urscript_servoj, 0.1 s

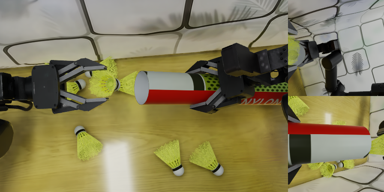R joints -4 -27 12 -114 13 23 81, 374 -103 153, 4 77 -63, 100 0 6, 66. L joints -16 38 -32 -85 38 -30 -72, 377 81 247, -8 -99 9, -96 5 -29, 52. Camera 152 27 844, 31 -4 -95, -11 -99 0
servoj([-0.0667, -0.4717, 0.2007, -1.9922, 0.2309, 0.4023, 1.4198]) # right
rq_move(98) # right
servoj([-0.2810, 0.6600, -0.5547, -1.4862, 0.6675, -0.5191, -1.2489]) # left
rq_move(130) # left

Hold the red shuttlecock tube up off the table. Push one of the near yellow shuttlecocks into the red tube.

servoj([-0.0854, -0.4674, 0.1465, -1.9432, 0.1554, 0.3381, 1.4453]) # right
rq_move(196) # right
servoj([-0.3006, 0.5930, -0.5434, -1.4212, 0.8312, -0.5414, -1.3767]) # left
rq_move(138) # left
